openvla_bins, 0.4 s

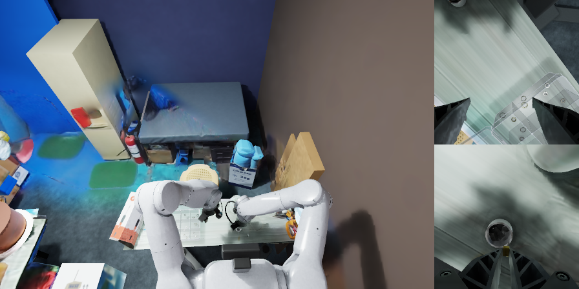R 132 453 1188, 0 64 77, 82 -44 36, 5. L -41 373 1127, 0 63 78, -62 61 -50, 59. Camera 1257, 0 -63 -78

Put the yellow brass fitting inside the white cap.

123 125 125 129 131 134 0 125 126 126 128 128 128 184
